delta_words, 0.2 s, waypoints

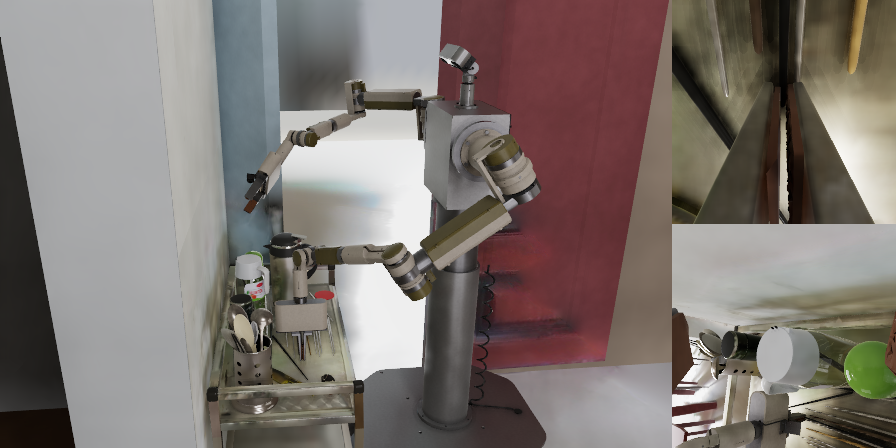R -281 603 1855, -44 57 -70, -17 71 68, 84. L -100 984 1554, 2 99 -15, 99 0 11, 2. Camera 1000, 0 34 94, 100 0 0

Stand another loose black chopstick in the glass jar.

R right 0 tipaway 0 L left 16 up 42 near 1 ccw 1 close 2
